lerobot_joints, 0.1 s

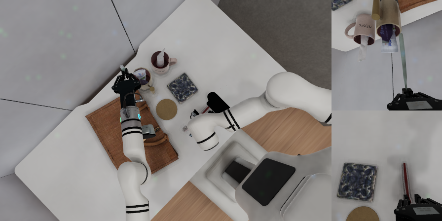R joints 86 119 -148 -51 69 82 167, 281 -40 63, 2 -22 -98, -100 1 -2, 20. L joints -47 -88 134 70 -2 -6 113, 582 51 272, 76 -55 -34, 58 82 -4, 5. Camera 369 82 916, 5 -5 -100, -73 -69 0
{"right_j1.pos": 85.7, "right_j2.pos": 119.3, "right_j3.pos": -147.6, "right_j4.pos": -51.1, "right_j5.pos": 69.1, "right_j6.pos": 82.4, "right_j7.pos": 167.4, "right_grip.pos": 32, "left_j1.pos": -47.1, "left_j2.pos": -87.7, "left_j3.pos": 134.3, "left_j4.pos": 70.3, "left_j5.pos": -1.9, "left_j6.pos": -5.7, "left_j7.pos": 112.8, "left_grip.pos": 8}

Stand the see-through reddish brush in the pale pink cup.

{"right_j1.pos": 86.1, "right_j2.pos": 120.4, "right_j3.pos": -147.2, "right_j4.pos": -48.2, "right_j5.pos": 69.9, "right_j6.pos": 82.1, "right_j7.pos": 164.3, "right_grip.pos": 33, "left_j1.pos": -43.7, "left_j2.pos": -91.5, "left_j3.pos": 130.2, "left_j4.pos": 67.9, "left_j5.pos": 1.4, "left_j6.pos": -1.5, "left_j7.pos": 114.9, "left_grip.pos": 0}
